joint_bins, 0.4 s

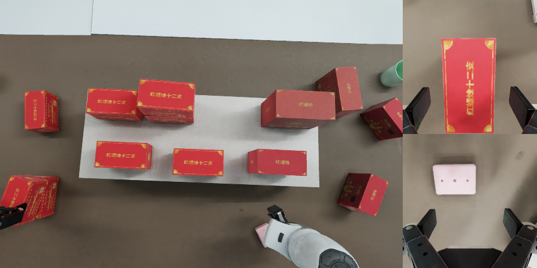R joints 25 -28 2 -163 0 136 -86, 300 -246 64, 0 -1 -100, 90 43 -1, 88. L joints -8 -37 18 -153 6 127 24, 384 492 174, 17 -5 -98, -28 -96 0, 88. Camera 473 13 876, 14 -3 -99, 1 -100 3

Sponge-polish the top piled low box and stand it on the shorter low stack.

128 128 128 128 128 128 128 255 128 128 128 128 128 128 128 255
